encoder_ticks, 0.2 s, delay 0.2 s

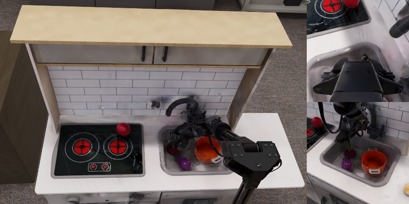R joints -3 8 37 54 43 -114, 302 73 29, 26 52 -81, 93 -35 7, 43. Camera -193 257 858, 61 -12 -78, -9 -99 8
2016,2137,2474,2666,2535,749,43

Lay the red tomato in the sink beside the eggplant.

1992,2050,2461,2595,2609,830,44
